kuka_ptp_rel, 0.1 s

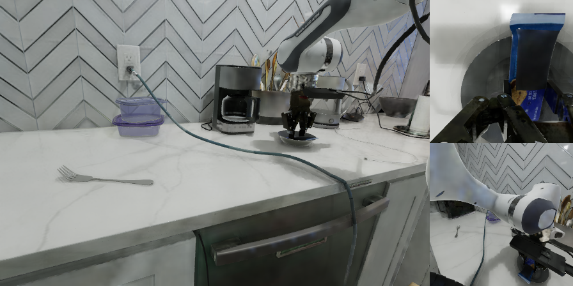R joints -51 32 23 -90 -14 116 -17, 571 -359 21, -7 1 -100, 13 99 0, 43. Camera 50 328 251, 79 -52 -31, -53 -84 6

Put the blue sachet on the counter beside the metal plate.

PTP_REL {A1 0.14, A2 0.27, A3 -0.05, A4 0.36, A5 -0.13, A6 -0.03, A7 0.08}
GRIP(3.1)
